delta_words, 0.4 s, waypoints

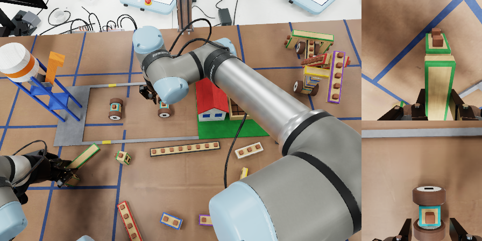R -106 754 419, 0 100 0, 100 0 3, 48. L -396 734 170, 24 94 25, -72 0 69, 31. Camera 828, -5 91 41, 100 5 0

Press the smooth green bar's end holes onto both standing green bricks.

R right 0 open 1 L down 5 close 31
